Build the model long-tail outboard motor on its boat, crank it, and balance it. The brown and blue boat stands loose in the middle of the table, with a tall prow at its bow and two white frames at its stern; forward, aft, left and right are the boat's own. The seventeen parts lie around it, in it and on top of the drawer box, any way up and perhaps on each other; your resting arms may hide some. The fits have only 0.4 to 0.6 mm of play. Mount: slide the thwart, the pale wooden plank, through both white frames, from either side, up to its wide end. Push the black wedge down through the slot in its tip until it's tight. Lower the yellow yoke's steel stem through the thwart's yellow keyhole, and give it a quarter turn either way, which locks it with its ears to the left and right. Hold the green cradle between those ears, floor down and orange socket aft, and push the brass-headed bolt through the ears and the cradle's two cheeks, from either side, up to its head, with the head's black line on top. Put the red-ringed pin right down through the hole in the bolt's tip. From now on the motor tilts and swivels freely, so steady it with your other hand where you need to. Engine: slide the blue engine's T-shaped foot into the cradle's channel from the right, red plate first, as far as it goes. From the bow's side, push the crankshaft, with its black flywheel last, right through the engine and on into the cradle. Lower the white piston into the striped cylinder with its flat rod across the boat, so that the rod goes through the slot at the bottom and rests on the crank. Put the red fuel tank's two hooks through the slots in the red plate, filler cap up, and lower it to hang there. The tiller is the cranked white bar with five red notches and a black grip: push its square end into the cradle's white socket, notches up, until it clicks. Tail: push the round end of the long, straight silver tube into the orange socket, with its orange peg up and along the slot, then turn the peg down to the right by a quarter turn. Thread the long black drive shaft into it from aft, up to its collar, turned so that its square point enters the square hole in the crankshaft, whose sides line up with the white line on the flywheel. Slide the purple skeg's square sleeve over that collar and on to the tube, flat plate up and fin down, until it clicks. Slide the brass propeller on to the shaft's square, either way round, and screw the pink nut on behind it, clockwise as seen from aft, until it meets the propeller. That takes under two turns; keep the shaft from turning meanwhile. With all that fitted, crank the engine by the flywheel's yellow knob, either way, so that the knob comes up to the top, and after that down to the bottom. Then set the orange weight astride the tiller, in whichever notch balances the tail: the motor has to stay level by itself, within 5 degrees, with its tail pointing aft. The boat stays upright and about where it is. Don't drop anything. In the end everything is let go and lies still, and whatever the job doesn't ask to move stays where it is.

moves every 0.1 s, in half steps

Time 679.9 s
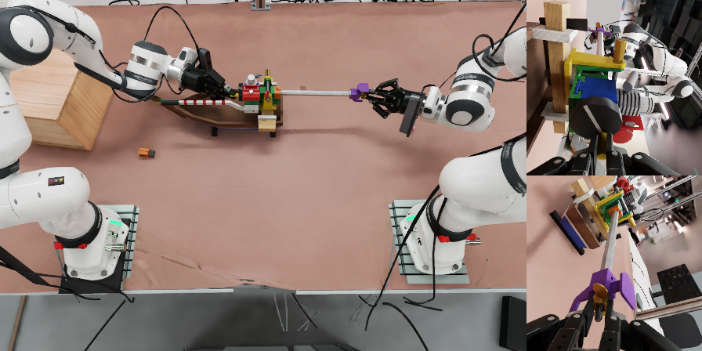C568 R581718413412522542502413549018e635591340 L476712406589492455500401517013e363627377

hold
hold
hold
hold
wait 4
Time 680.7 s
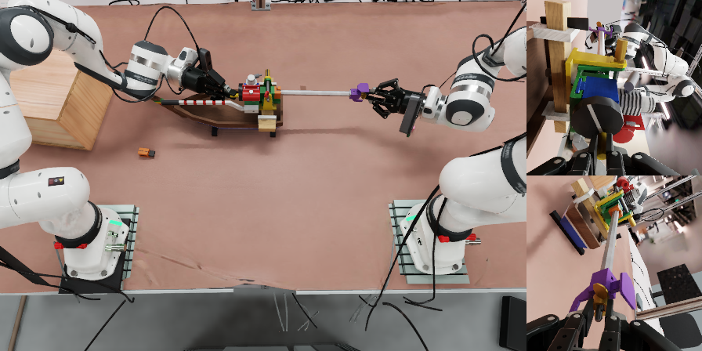C568 R581718413412522542502413549018e635591340 L476712406589493454501401517013e363627377

R500500500500500500514
R500500500500500500512
R500500500500500500512
R500500500500500500506
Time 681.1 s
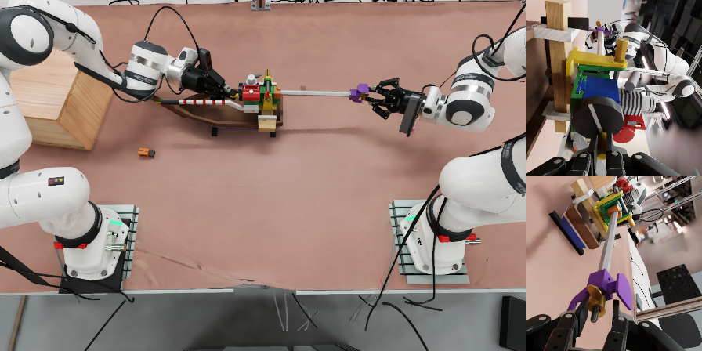C568 R581718413412522542502413549031e635591340 L476712406589493454501401517013e363627377

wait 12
L500502500500498496490
hold
hold
hold
L500504500500498494490
L500504502
hold
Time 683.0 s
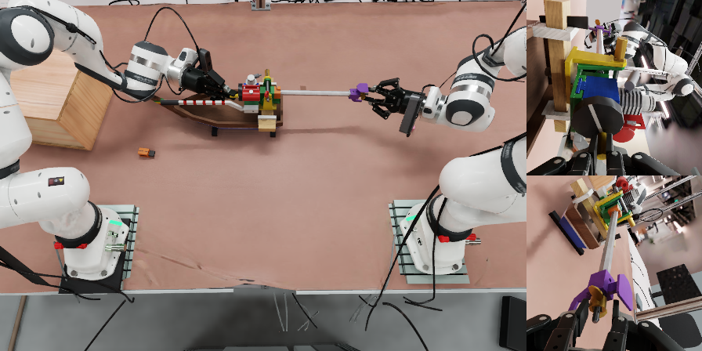C568 R581718413412522542502413549030e635591340 L476712406588492454500401517013e363628377

L500504502
L500502504
L500502506
L500502506
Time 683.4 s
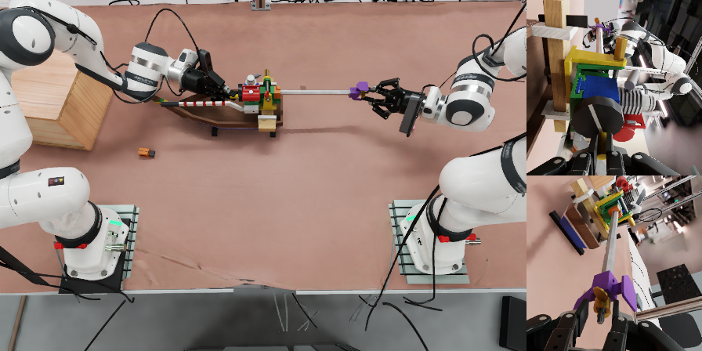C568 R581718413412522542502413549030e635591340 L476712405588491454499401517013e363628378

L500502506
L500502506
L500502506
L500502506
L500502506
L500502506
L500502504
R506498498 L500502504
R512498496 L500502504
R524496495 L500502504
R532496495 L500502504
R542490491 L502502504
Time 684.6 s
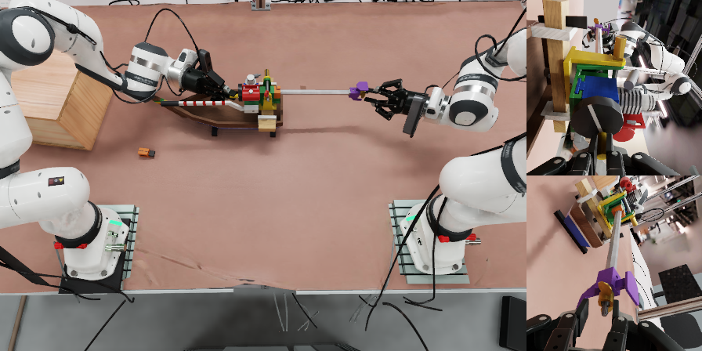C568 R584719412412523542500413549030e637591340 L476712406589491454498401517013e363628378

R546486490 L502502504
R556474488 L502502502
R565462486
R563448486508492494516
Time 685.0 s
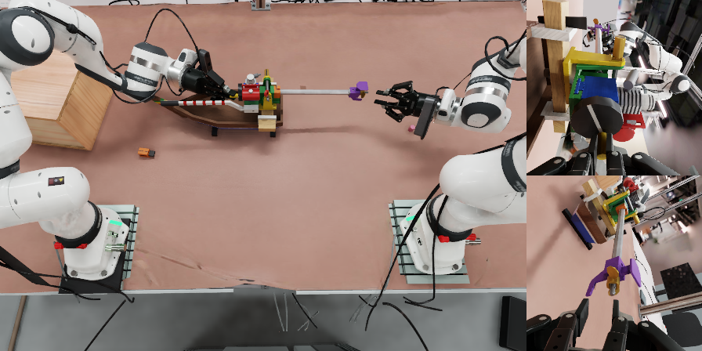C568 R593719410412524541499413550030e639590338 L476712406589491455498401517013e363629378

R558438490517482485516
R550430494523472477516
R544426498527468473500
R542432495529466473500
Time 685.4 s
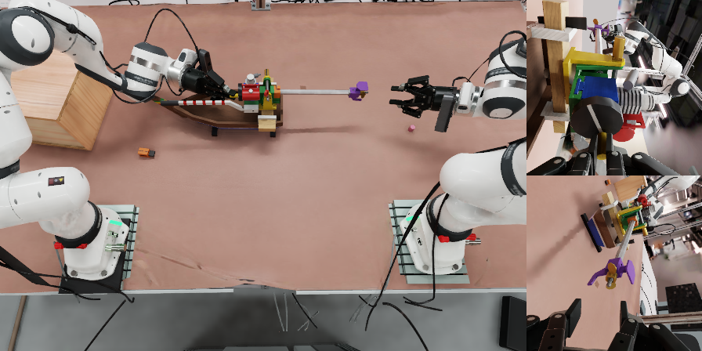C568 R602713408410531530482410539046e639588331 L476712406589490455498401517013e363629378

R542440493529466473500
R540448491529466473500
R538452489529464473500 L502504500
R534456487531462475500 L502504500
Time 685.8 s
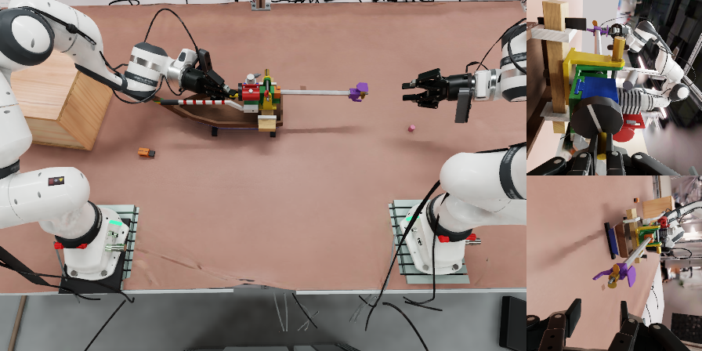C568 R609708406411542518462410523047e637586324 L476712406589490455498401517013e363629378

R532458487533460477500 L502504500
R531460485533458479500 L502504500
R531462483533458481500 L502504500
R529466483533458483500 L502504500
